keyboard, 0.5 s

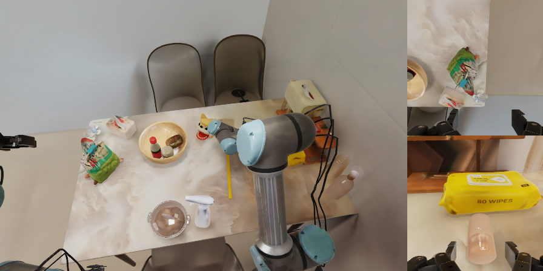R 296 986 724, 81 59 8, 10 1 -100, 69. L -574 568 413, -8 85 52, -99 1 -16, 73. Camera 1020, 0 78 62, 100 0 0

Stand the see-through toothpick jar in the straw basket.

R> d8 f6 w1 x40 L> x1
